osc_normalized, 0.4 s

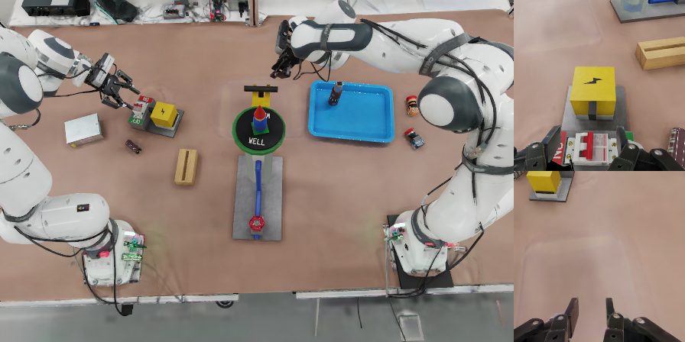R 568 -61 178, 8 53 -84, 99 -16 0, 30. L 502 472 120, -19 -67 -72, -96 27 0, 60. Camera -194 11 1120, 37 1 -93, -3 -100 -2

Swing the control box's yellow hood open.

[0.000, 0.000, 0.000, 0.000, 0.000, 0.000, 0.28, 0.001, -0.003, 0.004, 0.000, 0.000, 0.000, -0.42]
